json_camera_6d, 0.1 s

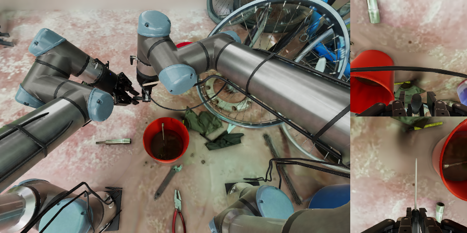R -122 -76 607, -24 44 86, 6 89 -44, 15. L -161 -75 604, 53 34 77, -6 -90 44, 38. Camera 743, 3 -45 -89
{"right": {"position": [-0.122, -0.076, 0.607], "rotation": [0.967, 0.053, 0.247, 0.064, 0.895, -0.442], "gripper": 0.015}, "left": {"position": [-0.161, -0.075, 0.604], "rotation": [-0.845, 0.280, 0.455, -0.060, -0.896, 0.439], "gripper": 0.038}}

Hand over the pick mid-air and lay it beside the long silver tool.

{"right": {"position": [-0.122, -0.076, 0.607], "rotation": [0.967, 0.053, 0.248, 0.064, 0.895, -0.442], "gripper": 0.000}, "left": {"position": [-0.159, -0.074, 0.606], "rotation": [-0.845, 0.280, 0.456, -0.060, -0.896, 0.440], "gripper": 0.000}}
